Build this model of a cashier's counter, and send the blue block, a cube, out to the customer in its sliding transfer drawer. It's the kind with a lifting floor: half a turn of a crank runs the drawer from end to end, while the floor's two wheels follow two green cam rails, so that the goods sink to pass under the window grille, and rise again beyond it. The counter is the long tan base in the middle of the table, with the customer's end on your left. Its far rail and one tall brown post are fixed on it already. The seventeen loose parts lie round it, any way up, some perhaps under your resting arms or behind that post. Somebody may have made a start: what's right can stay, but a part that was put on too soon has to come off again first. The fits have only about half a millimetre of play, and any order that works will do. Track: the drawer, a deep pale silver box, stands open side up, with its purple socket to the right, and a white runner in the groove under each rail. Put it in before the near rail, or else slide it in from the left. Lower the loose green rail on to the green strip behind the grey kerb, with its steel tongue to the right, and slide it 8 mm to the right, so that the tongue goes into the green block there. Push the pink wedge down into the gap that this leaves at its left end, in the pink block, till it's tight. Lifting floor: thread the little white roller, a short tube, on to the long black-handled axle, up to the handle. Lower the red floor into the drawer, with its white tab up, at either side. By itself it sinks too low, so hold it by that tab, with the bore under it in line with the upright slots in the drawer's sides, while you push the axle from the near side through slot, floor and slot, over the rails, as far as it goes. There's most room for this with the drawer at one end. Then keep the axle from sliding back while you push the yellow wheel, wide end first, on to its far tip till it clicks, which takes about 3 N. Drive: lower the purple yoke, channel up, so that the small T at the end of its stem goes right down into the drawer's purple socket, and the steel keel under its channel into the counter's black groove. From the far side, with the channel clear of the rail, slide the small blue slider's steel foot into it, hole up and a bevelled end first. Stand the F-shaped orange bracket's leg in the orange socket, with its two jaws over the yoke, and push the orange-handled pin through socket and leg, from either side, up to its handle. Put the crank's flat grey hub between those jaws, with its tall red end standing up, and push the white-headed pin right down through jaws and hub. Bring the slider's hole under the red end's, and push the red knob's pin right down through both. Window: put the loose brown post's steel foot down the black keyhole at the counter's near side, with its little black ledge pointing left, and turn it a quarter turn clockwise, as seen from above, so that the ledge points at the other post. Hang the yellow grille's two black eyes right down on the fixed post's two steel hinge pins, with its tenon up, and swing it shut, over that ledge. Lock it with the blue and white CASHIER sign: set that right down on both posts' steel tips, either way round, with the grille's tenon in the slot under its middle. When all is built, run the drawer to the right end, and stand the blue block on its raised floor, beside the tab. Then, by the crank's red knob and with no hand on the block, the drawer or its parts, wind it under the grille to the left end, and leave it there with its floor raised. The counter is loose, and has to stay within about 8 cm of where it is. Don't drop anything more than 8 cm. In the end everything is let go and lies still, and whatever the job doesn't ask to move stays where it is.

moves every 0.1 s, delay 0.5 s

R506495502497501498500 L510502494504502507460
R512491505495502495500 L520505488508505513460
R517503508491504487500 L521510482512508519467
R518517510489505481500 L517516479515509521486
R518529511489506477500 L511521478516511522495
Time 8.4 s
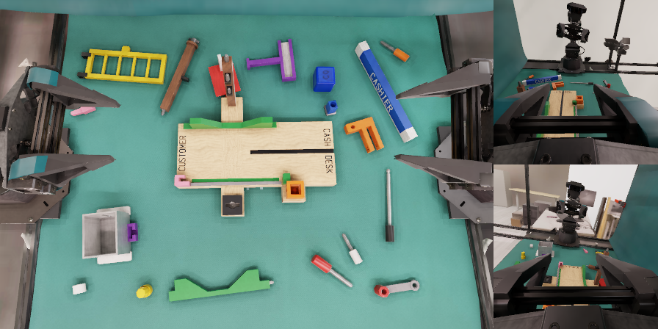C578 R546594283400501500500485599062 L464596281600501500500495400063

R517534510490506476500 L508520477517512522500
R510518506494504486500 L504520477517514521500
R504502503498502495500 L501520478517515521500
R500492501 L497519478516516520500
